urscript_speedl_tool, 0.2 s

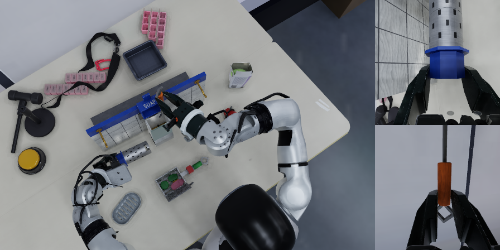R -57 781 303, -70 25 66, -69 0 -73, 16. L -204 1055 212, 33 69 65, 35 55 -76, 37. Camera 1139, 0 96 29, 100 0 0

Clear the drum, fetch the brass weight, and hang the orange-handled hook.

speedl(in_tool([-0.005, -0.003, -0.001, 0.00, 0.00, 0.00]), a=5) # right
rq_move(255) # right
speedl(in_tool([-0.004, -0.028, 0.059, 0.00, 0.03, 0.05]), a=5) # left
rq_move(255) # left
